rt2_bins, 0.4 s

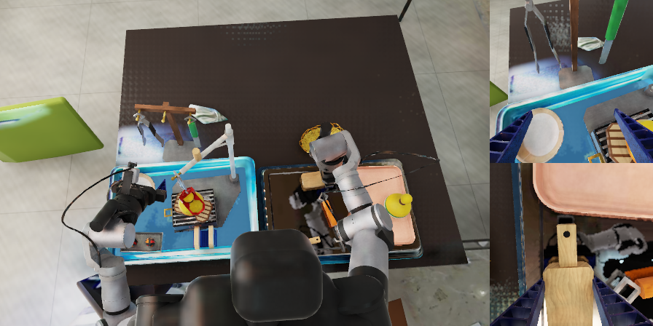R 466 -294 54, 1 -18 -98, -100 -6 0, 56. L 444 321 230, 79 -22 -57, -27 -96 -1, 103. Camera 6 25 1356, 38 -2 -92, -7 -100 -1

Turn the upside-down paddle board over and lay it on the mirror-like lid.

0 128 128 158 128 128 128 219 128 128 128 128 128 128 0
